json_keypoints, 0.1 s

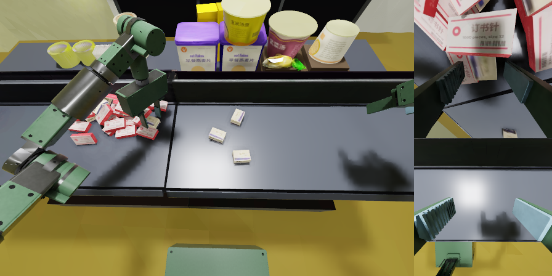R 624 -408 191, 37 0 -93, -1 -100 0, 86. L 695 246 36, -18 11 -98, 83 -51 -21, 59. Base. Head 14 41. Camera 365 32 520, 46 3 -89, 2 -100 -2
{"right": {"points": [579.7, -408.0, 302.6, 624.1, -354.8, 191.2, 623.5, -460.6, 190.7]}, "left": {"points": [716.1, 232.9, 153.2, 727.8, 226.0, 27.6, 661.6, 266.4, 44.2]}, "base": [0.0, 0.0, 0.000], "head": [0.245, 0.713]}

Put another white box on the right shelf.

{"right": {"points": [579.7, -408.3, 302.5, 624.0, -355.0, 191.2, 623.4, -460.8, 190.6]}, "left": {"points": [715.9, 233.3, 150.0, 727.4, 226.4, 24.4, 661.7, 266.5, 40.8]}, "head": [0.243, 0.712]}
